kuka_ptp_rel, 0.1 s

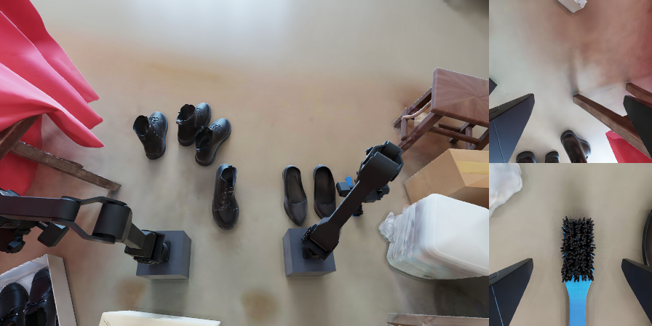R joints -41 132 71 -43 17 141, 203 -492 52, -37 -6 -93, -2 100 -6, 86. L joints 83 85 78 -71 10 -67, 68 540 326, 19 17 -97, 50 83 25, 86. Camera -154 -18 1085, 46 -2 -89, -2 -100 1

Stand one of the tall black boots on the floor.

R: PTP_REL {A1 0.05, A2 -2.38, A3 0.73, A4 -3.13, A5 -0.02, A6 0.04}
R: GRIP(85.6)
